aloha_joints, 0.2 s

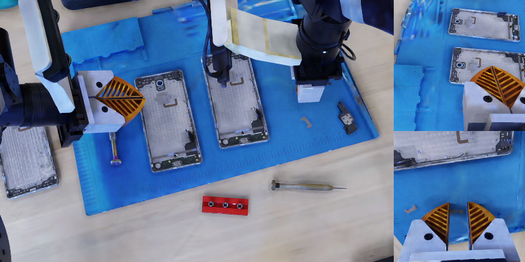R joints 11 107 70 -53 0 -67, 324 -188 16, 0 -1 -100, 98 -21 0, 23. L joints 0 112 65 -39 60 85, 338 82 64, 2 -86 -51, -100 -2 0, 0. Camera 28 71 771, 32 -9 -94, -27 -96 0
[-0.007, 1.957, 1.138, -0.689, 1.040, 1.487, 0.00, 0.195, 1.872, 1.229, -0.926, -0.002, -1.162, 0.24]

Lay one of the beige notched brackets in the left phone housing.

[-0.007, 1.957, 1.138, -0.689, 1.040, 1.487, 0.00, 0.197, 1.875, 1.224, -0.925, -0.003, -1.159, 0.16]
